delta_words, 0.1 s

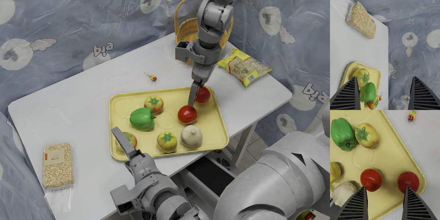R 116 797 675, -5 100 1, 43 1 90, 88. L -120 721 410, -50 38 78, -21 -93 31, 119. Camera 906, 0 80 60, 100 0 0

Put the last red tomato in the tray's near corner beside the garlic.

R left 12 near 14 tipnear 1 tipright 2 open 1
